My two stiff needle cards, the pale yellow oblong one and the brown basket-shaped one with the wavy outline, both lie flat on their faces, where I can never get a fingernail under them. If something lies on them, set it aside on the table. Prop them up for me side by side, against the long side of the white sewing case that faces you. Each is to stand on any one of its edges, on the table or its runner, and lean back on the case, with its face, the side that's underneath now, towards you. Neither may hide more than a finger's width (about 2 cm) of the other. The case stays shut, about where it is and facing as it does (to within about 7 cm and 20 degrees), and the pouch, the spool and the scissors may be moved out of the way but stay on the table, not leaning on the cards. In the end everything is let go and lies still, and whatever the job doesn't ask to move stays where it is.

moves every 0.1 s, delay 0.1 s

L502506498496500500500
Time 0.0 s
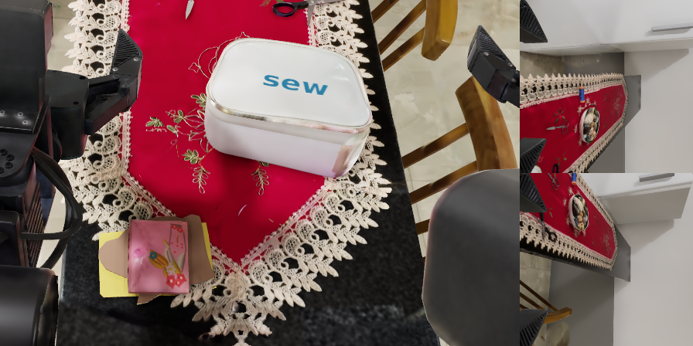C557 R591624386476523594597501525103e617657265 L478630371501528596600498499104e481658248

L504512496491500500500
L510511490487499500500
L512507483485498500500
L504505489489498501500e447484526
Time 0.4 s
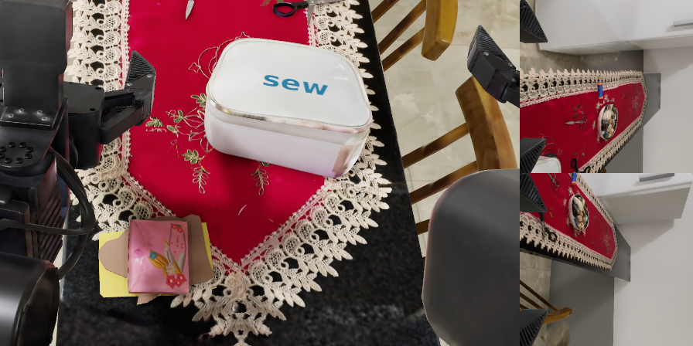C557 R591624386476523594597501525103e617657265 L481635368502539592600497499104e481658253

L503508481483498501500e430474526
L506510472478498501500e415462524
L508515464472497501489e393442520
L508523457466497502489e376413519
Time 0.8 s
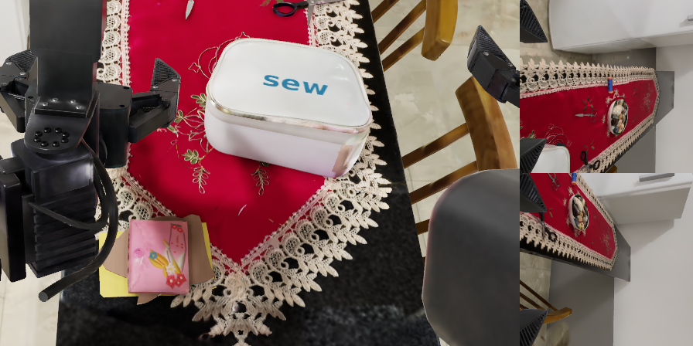C557 R591624386476523594597501525103e617657265 L488636366503547588600496499103e464650259

L504533452461496504491e379391522
L496538453462495508500e405385526
L493530461468495509500e440397529
L496517472477496507500e470421529
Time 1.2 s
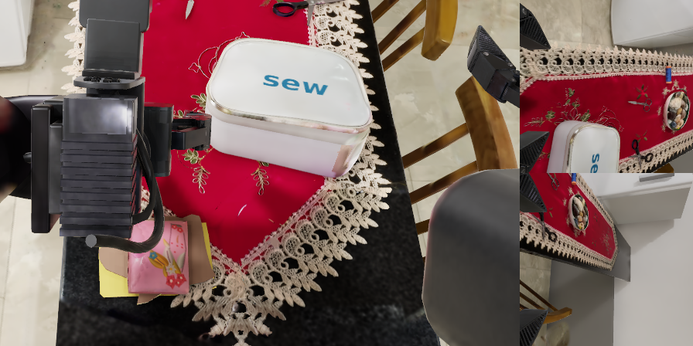C557 R591624386476523594597501525103e617657265 L496643353505575566600492501093e433625266

L503507479482497504500
L508504481484499503500
L510505483486499503500
L510505486489499502500
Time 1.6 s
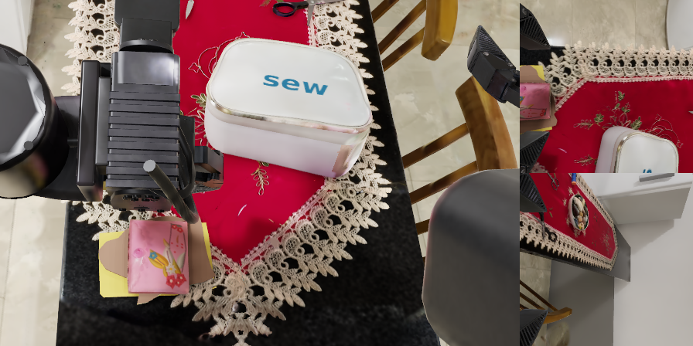C557 R591624386476523594597501525103e617657265 L499651339499594535600498507093e425600277

L507502492494500501500
L506504493
L507507491
L507509488e499491502
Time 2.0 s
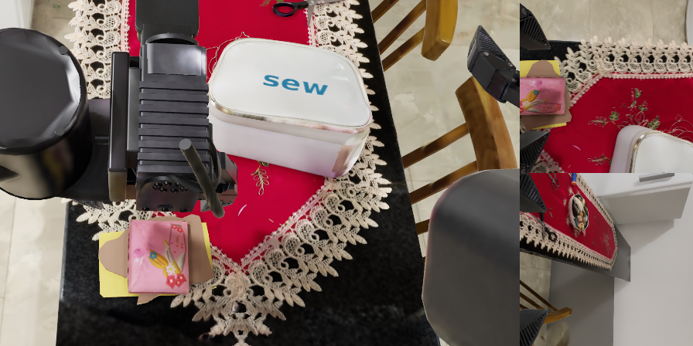C557 R591624386476523594597501525103e617657265 L502653335498596528600500508093e426595282

L506508489e499489502
L502503495
L502503496
L502505496
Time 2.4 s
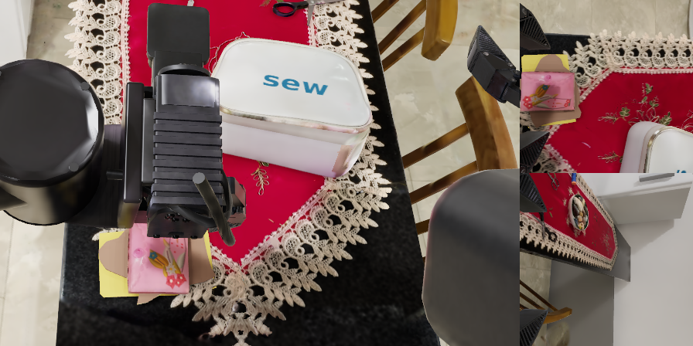C557 R591624386476523594597501525103e617657265 L504656332498596527600500507093e426593283

L502507494e499492501
L502507494e499490501
L500503498
hold
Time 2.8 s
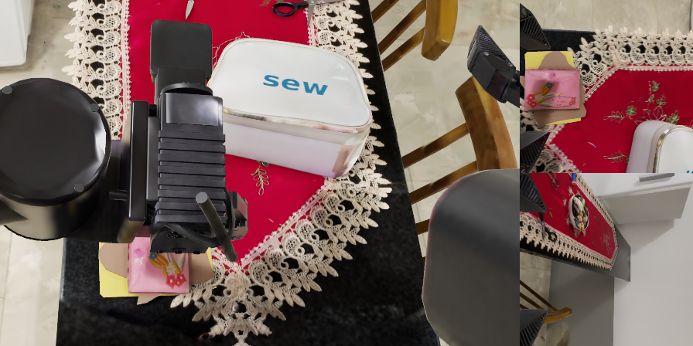C557 R591624386476523594597501525103e617657265 L505658330498596527600500507093e426591283

hold
hold
hold
L500510501500500500486
L500520503500500500486
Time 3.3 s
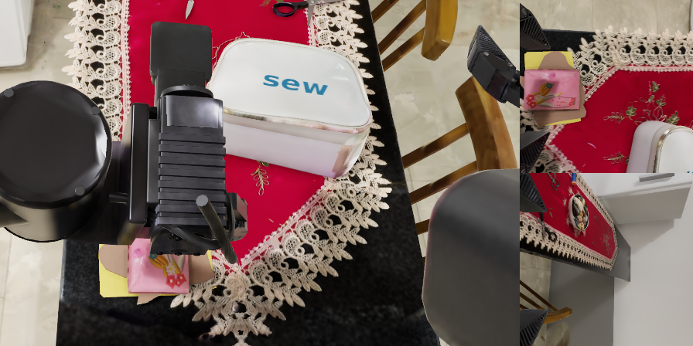C557 R591624386476523594597501525103e617657265 L505659330498596528600500507092e426591283

L500528502499500500489
Re513498500 L500530503
Re516497499 L499525502
R505501501 L499519501e503499505
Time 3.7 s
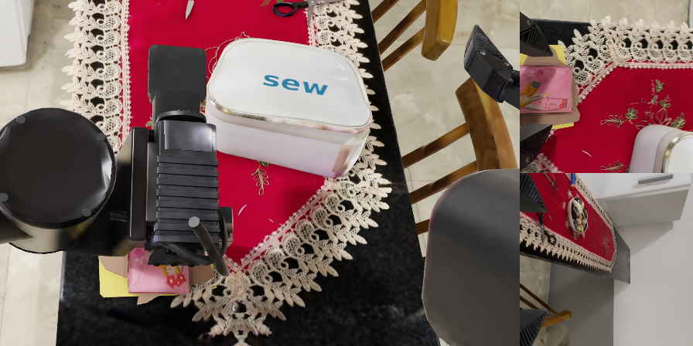C557 R590624386475523594597501525103e619657265 L505668333498596528600500507079e427594284

L500512500e502495505
L499505501
Re519496499 L500501501500500500485
Re523495499 L500501501500500500485
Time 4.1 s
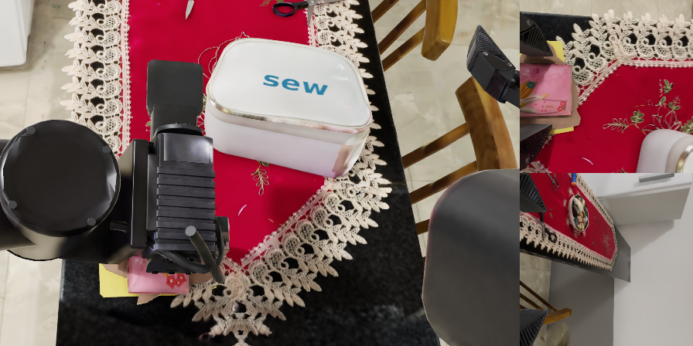C557 R591624386476523594597501525103e620656265 L505673332498596527600500507079e427594285

R505501501 L499501501500500500478
L500500500500500500485
R498500499 L500501500500500500491e501491504
Re520494499 L500501500500500500493e501490504
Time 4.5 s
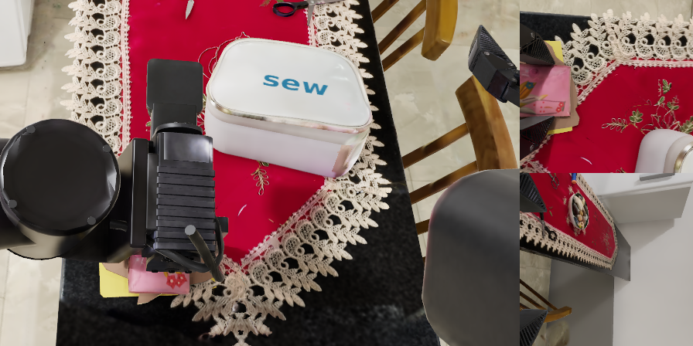C557 R591624387476523594597501525103e625655265 L505672333498596528600500507062e428593285

Re522493499 L499494502500500501493
R504501501 L498487504500500501493
L496482518
L494480530
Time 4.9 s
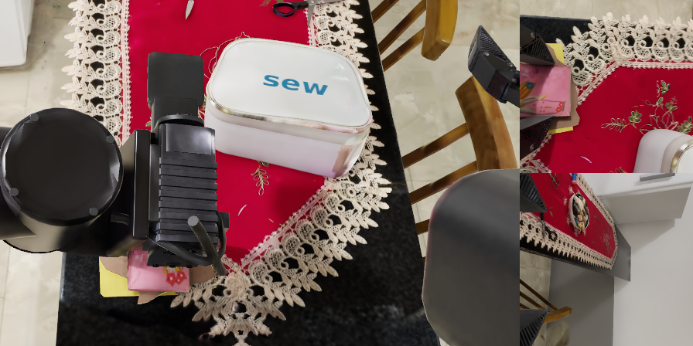C557 R592624387476523594597500525103e630654265 L505670333498596526600500507062e428590286

Re517494499 L495485527
R494502496499497498500e523491498 L495490528
R489507492498493496500 L494495532e506488510
R489505493499494498500 L494495528e506489509
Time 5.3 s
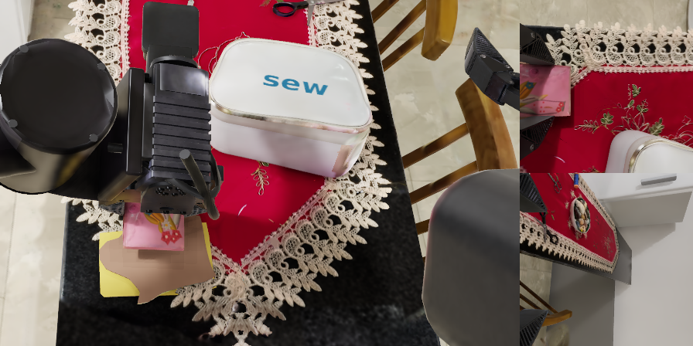C557 R589625385473524593596499528103e634652265 L502666344498596527600500507062e429586289

R483506489498491496500 L493499528
R473509483497486494500 L493504532
R479506487498489495500 L494504526
R479507487497489495500 L495510523
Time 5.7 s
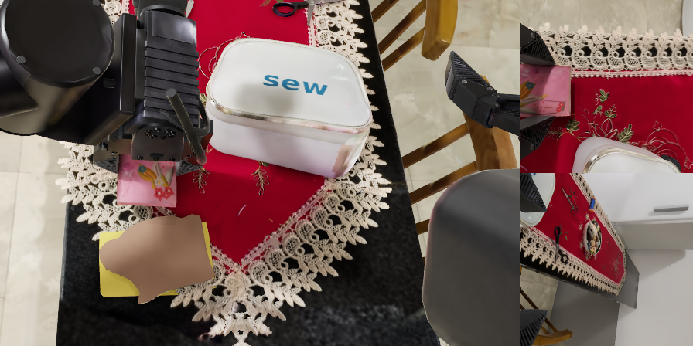C557 R582627381462529588591494541103e641649265 L500666356498596528600500507062e432584293

R472509483496486494500 L495518525
R479505487498489496500e524485508 L495516518
R478506487498489496500e525482509 L498512507
R475511484497486493500 L500511503
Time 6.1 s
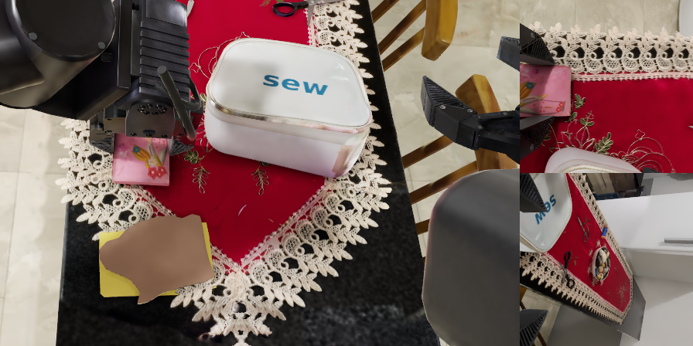C557 R574630376451534580583491555103e647645268 L498670364498596528600500507062e434585297

R480507487498489495500 L500509500
R480507487498489495500 L500505499499500500524
R473511482496486494500 L500501500499500499524
R480508487497490495500 L500501500500500500519
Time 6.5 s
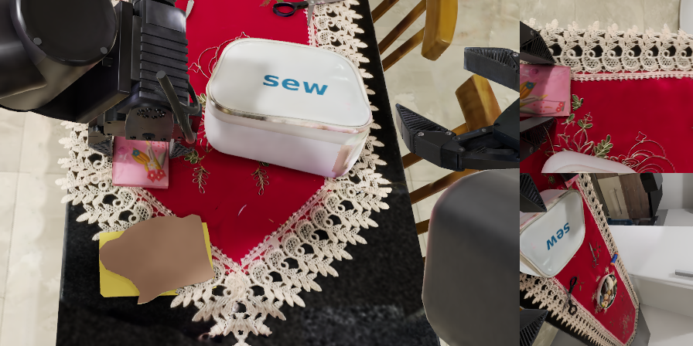C557 R564634369440542568570486570103e654639275 L498673364498596528600500507071e435586297

R480506488498489495500e513483521 L499500500500500500508
R473510483497485494500e514478527
R481507488498490496500
R480507487497490496500 L499494499
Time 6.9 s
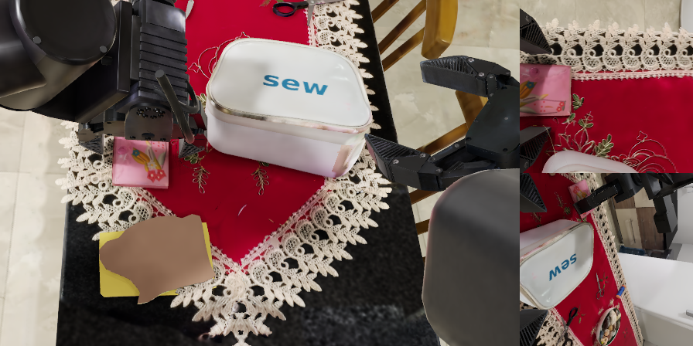C557 R556638363433549556556484581103e657634284 L498673364498596527600500507085e435585297

R473510483496486494500 L499488497
R481506488498489495500e504483525 L499488499
R481506488498489495500e502483525 L497483497501501500500
R476511484497486493500 L495476493501502500500
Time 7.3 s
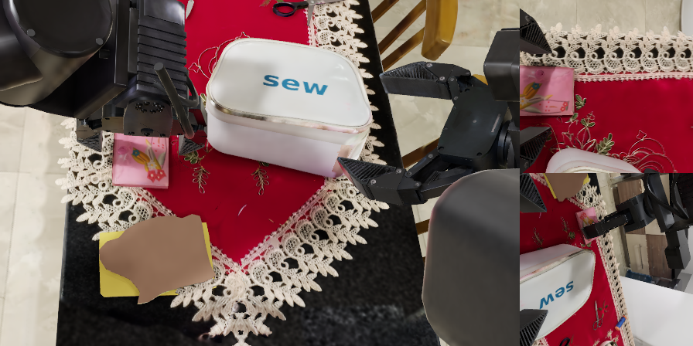C557 R547641357429556542540484590103e656629293 L497670363498596527600500507085e434584296

R481508488498490495500 L496480497
R480506488498490496500 L495480497505507498500
R475511483496486494500 L493477492507514496500
R481508487497490496500 L492481495505510497500
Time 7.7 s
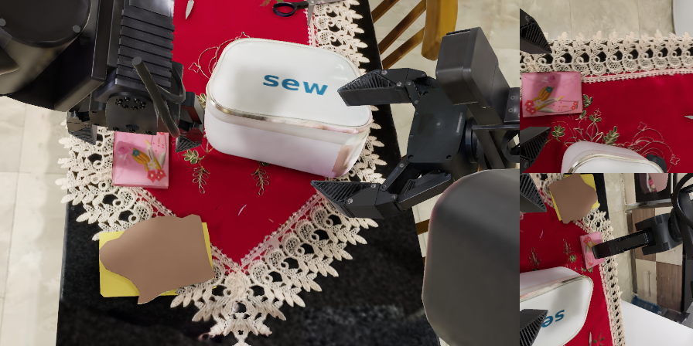C557 R538645351427563527522484596103e653626303 L496663360503595530600498497085e430582291

R481507488498490496500 L490481495505509498460
R476512484497486494500e486482529 L491478491507514497460e484501471
R481508487497490495500e489484523 L490481495506509497463e488502476
R482508489498490495500 L489484493505509497481
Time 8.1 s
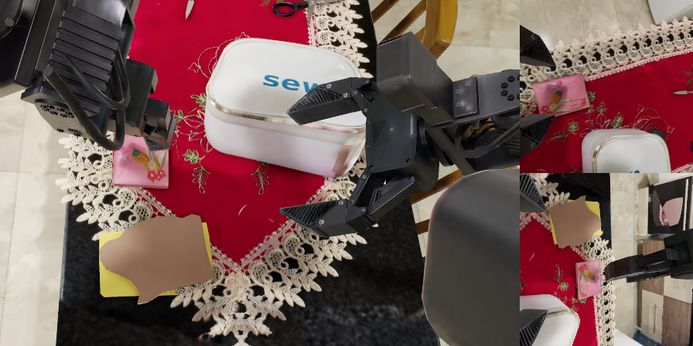C557 R530648346428569513506487599103e647622312 L493656357511593536598495481059e425580282

R476512485497486494500 L489481488506514497493
R481510487497490496500 L489483494506509498500
R482510488497490495500 L489483494506509497500
R479512486496487494500 L489481489506514496500
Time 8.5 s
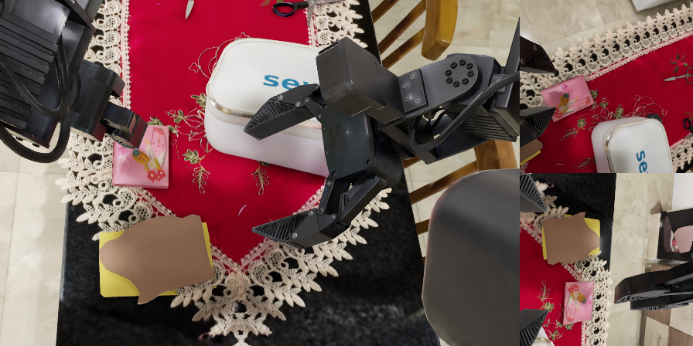C557 R522653340434575499487491599103e639617321 L490649353522589540593493464041e421580271

R481509488498490496500 L488483493505509498500
R486509492498492497500 L489485494505507499500
R486510490497492496500 L492487493505509498500
R487510492498493496500 L490487494505507498500
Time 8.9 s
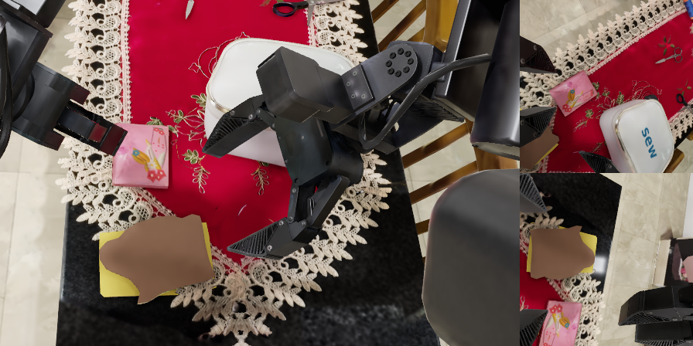C557 R515656335440579486472495596103e631613327 L486644349532585542586493449041e419580262

R489508493498494498500 L492490495503506498500
R493506495498496499500 L495493496502504499500
R495506496498497499500 L496494497502503500500
R495506497498497499500 L496494497502503499500
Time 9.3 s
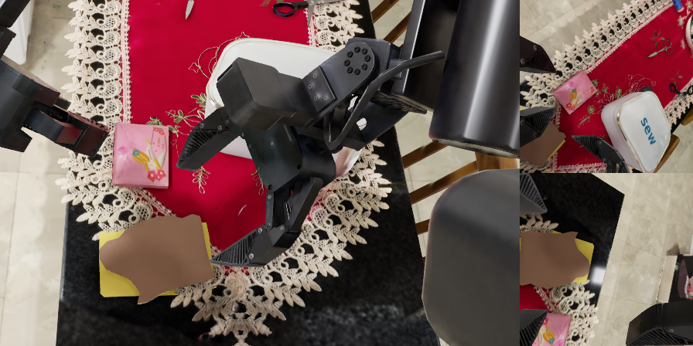C557 R511659332445581480463498593103e625611330 L484640347537583542581493442041e418581255

R496506498498497499500 L496494498502503499500
R496506498499497499500 L496494498502503499500
R496506498499498499500 L497494497502503499500
R496505497498498499500 L496495498502503500500
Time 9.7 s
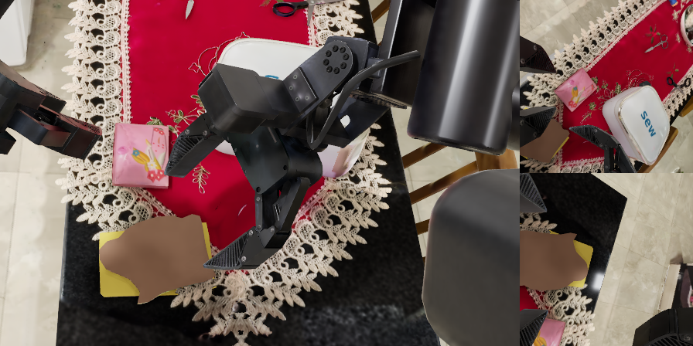C557 R509661332447582477459499591103e622610331 L483639346540581542579493439041e418581252

R498503498 L498497499
L500498500
hold
hold
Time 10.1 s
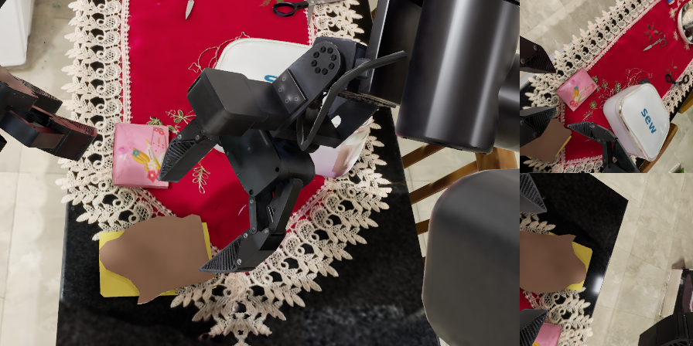C557 R508663331449582475457501590103e620610332 L482638345541581542577494436041e418581251

L500498501
hold
hold
hold
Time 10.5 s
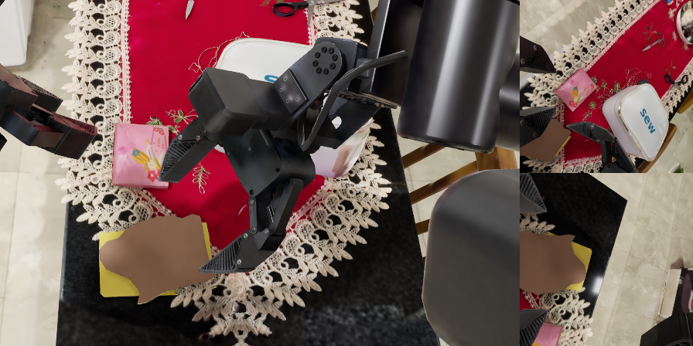C557 R508663331449582475457501590103e621610332 L482638346541581542577494436041e418581251

hold
R495511498
R490522496501500500500
R486529491
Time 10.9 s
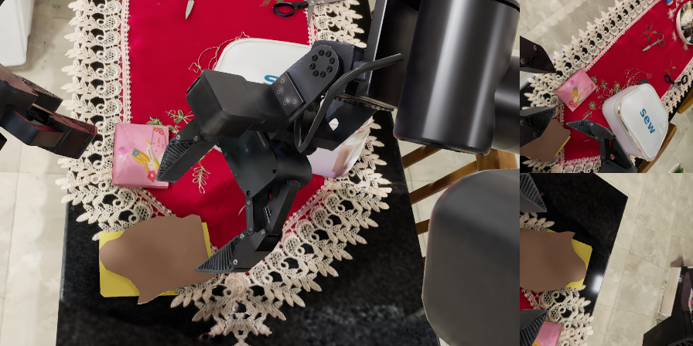C557 R508664331448582475458500591103e620610332 L482638346541581542577494436041e418581251

R485528490500500501500
R491518493
R494513494
R492512496
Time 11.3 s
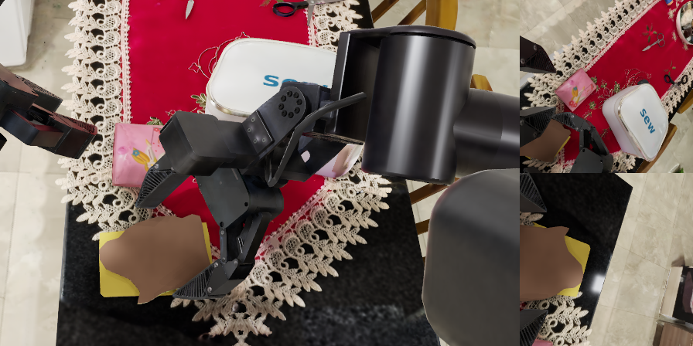C557 R503674328448582476458500591103e617615330 L482638346541581542577494436041e418581251

R495508495500499499489
R499502496500499499489
R500498499500500500483
R501500498499500499487
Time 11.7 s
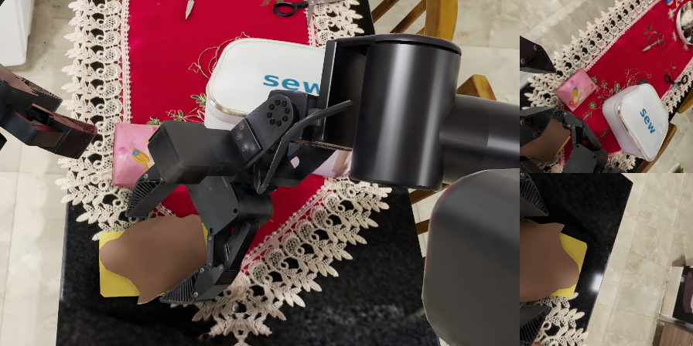C557 R501676328448582476457499590097e615616330 L482638346541581542577494437041e418581251

R502501497499500499486
R503503496498500499490
R503504495498500499493
R503505495498500498495
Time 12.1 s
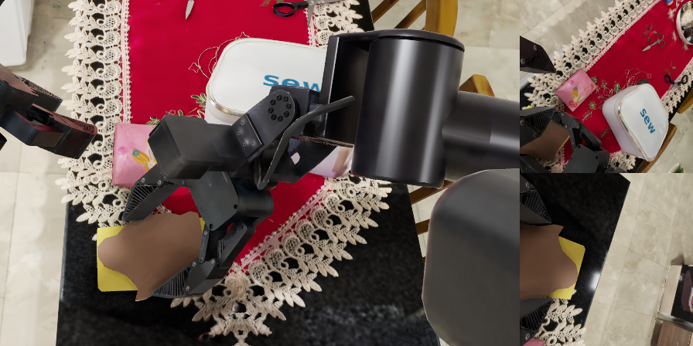C557 R500674329447582477458498591085e615616330 L482638346541581542577494436041e418581251

R503501496499500499495
R502496496499500499495
R501486497500500499490
R499476499
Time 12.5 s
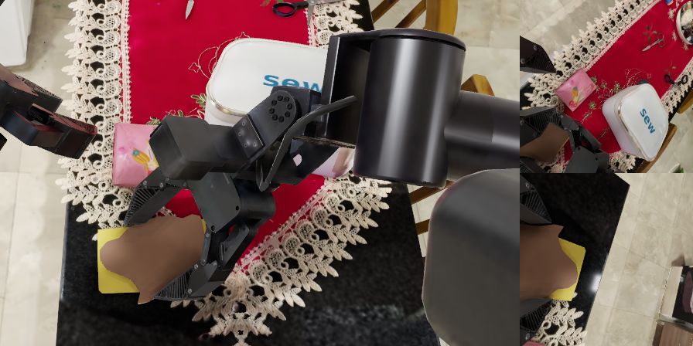C557 R501674328448582476458500591085e615616330 L482638346541581542577494436041e418581251

R497481500
R498492500
R500499499
hold
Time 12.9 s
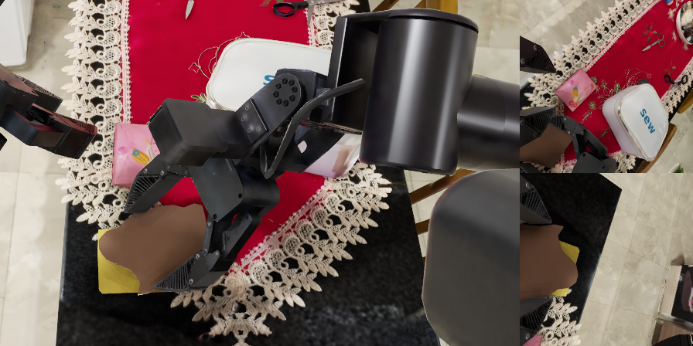C557 R501669328448582477458499591085e615614331 L482638346541581542577494436041e418581250

hold
R501493499497499503490 L503498499502504499500
R501487499494498506490 L507495498503508498500
R506483501491498508490 L512493495505512497500
R510481501489498509490 L514492494506516497500
R513481503489499510490 L515493491506517496500
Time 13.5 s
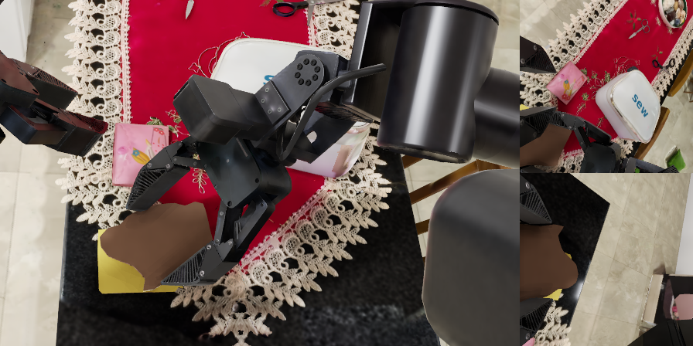C557 R501664326443576468454503589085e618614330 L485635346548577542569496428041e418582249

R515482503489499510490 L515493492506517496500
R517483502489498510490 L515495492506517496500
R517484502489499510490 L516495492506517497500
R518485501489499510490 L515495492505517497500
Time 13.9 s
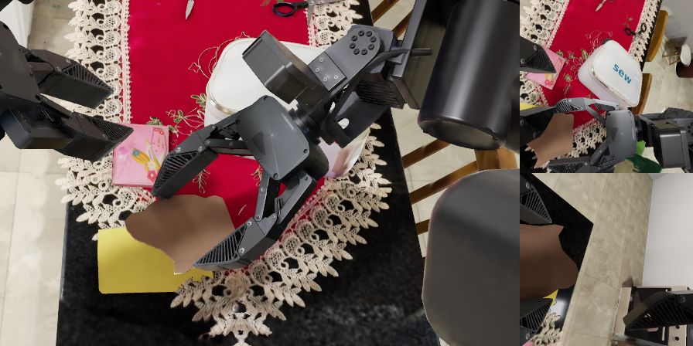C557 R508654326434559453450511586085e629617326 L493630343563570534545503411041e418583246

R519486501488498510490 L515494493505517496500
R519486502488498510490 L515494493506517496500
R519487502489499510490 L516495493506518496500
R520487502489499510490 L516496493505518497500
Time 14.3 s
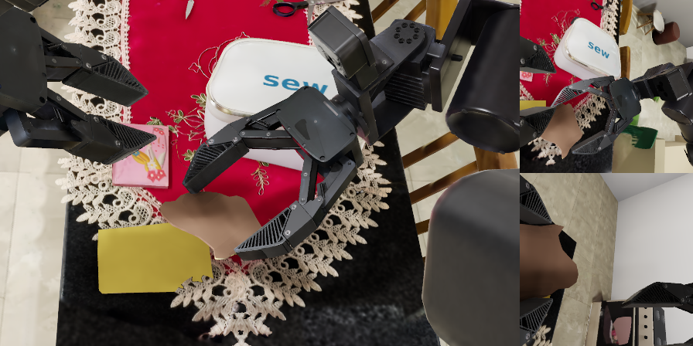C557 R515647326429539442444518581085e635620321 L499626341574564523521511403041e418583247

R521488501489498510490 L516496493505518497500
R520489501489498510490 L517495493506518496500
R520489501488498510490 L516496494506517497500
R520489502488499510490 L517497493506517497500
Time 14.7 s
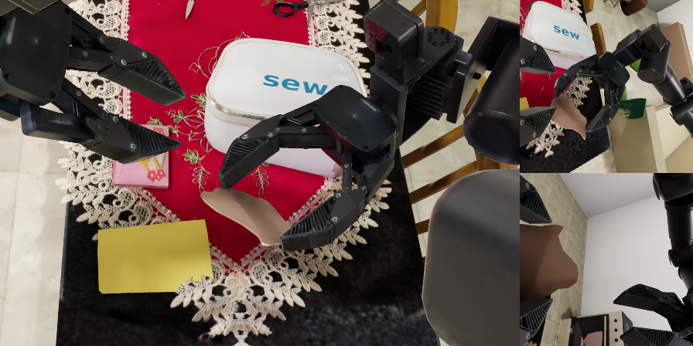C557 R523641326427518434438522575085e639624317 L506623338581558509496520402041e418583254

R521489502489499510490 L518497493506518497500
R521489501489498510490 L517499493505518497500
R521490501489498510490e500513488 L517499493505518497500
R517492501491499508490e500511490 L518500493506518497500
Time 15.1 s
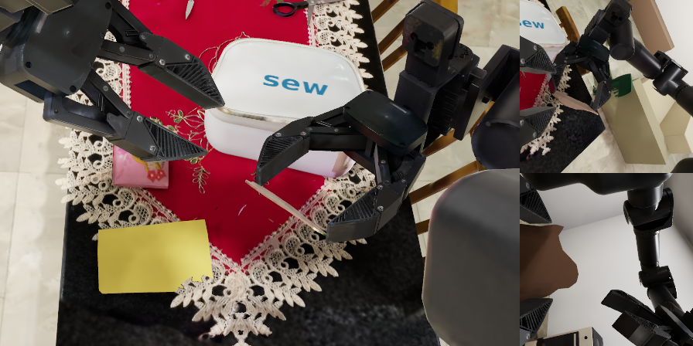C557 R531636326428499431433524570085e641627313 L512620336583555495475529408041e419583263

R512494500492499506490 L519502493506518497500e510512531
R506497500496499503490 L518505492506519497500e511515531
L519507492505519496500
L519512492502510497489
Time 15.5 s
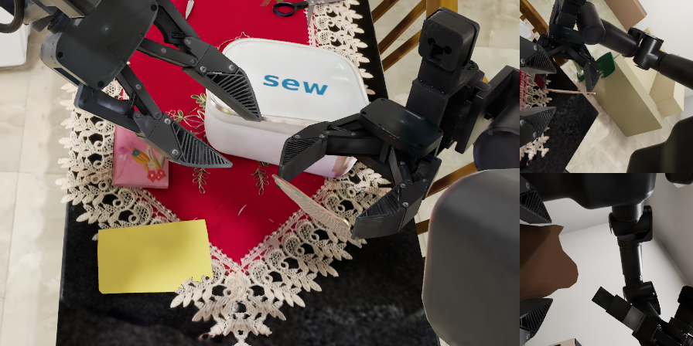C557 R536633326430486430429526566085e641630310 L520620333582553477451541423041e423587276

L519513493500503499490
L515512492500501500492
L513510493
L508508494
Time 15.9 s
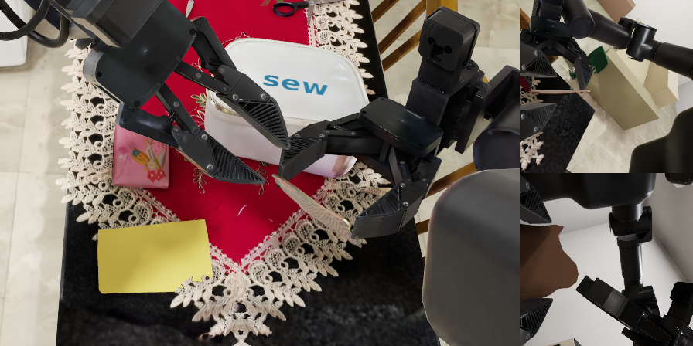C557 R536633326430486430429526566085e640630310 L526624332581552474448544426032e425589281

L506507494
L506506495
Re503495503 L507506495
Re503495503 L507506496
